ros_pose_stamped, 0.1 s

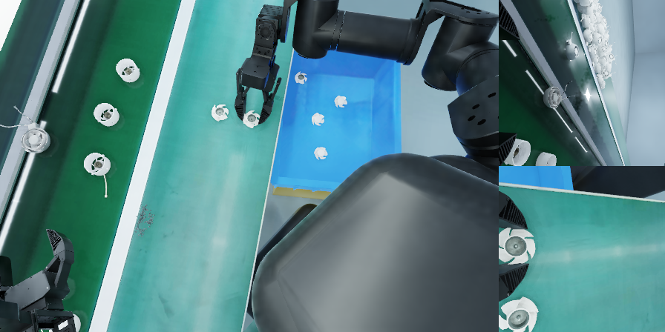R 360 -186 17, -27 48 -84, 87 50 0, 39. L 472 339 131, 93 -25 -28, -26 -96 -1, 94. Camera 159 31 766, 15 -16 -98, -72 -70 0
right_pose: {position: {x: 0.3595, y: -0.1857, z: 0.0175}, orientation: {x: -0.481, y: -0.829, z: -0.143, w: 0.248}}
right_gripper: {position: 0.0385}
left_pose: {position: {x: 0.4719, y: 0.3393, z: 0.1311}, orientation: {x: 0.793, y: -0.110, z: 0.594, w: 0.076}}
left_gripper: {position: 0.0944}

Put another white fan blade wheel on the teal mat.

right_pose: {position: {x: 0.3597, y: -0.1855, z: 0.0174}, orientation: {x: -0.479, y: -0.830, z: -0.141, w: 0.248}}
right_gripper: {position: 0.0281}
